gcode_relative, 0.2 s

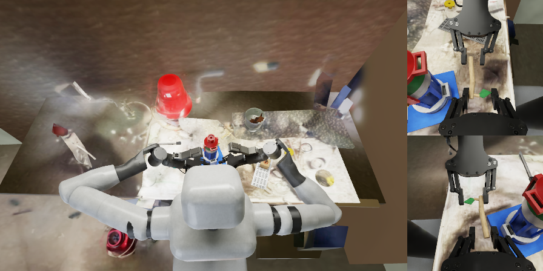R 295 -63 159, 2 82 -58, 100 -2 0, 26. L 281 5 157, 1 -82 -57, -100 -2 1, 37. Camera -124 25 1135, 52 -1 -86, -3 -100 -1

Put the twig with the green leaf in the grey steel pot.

T2 G91 G1 X-0.3 Y-5.4 Z-0.2 A0.0 B0.0 C0.0 S0.0
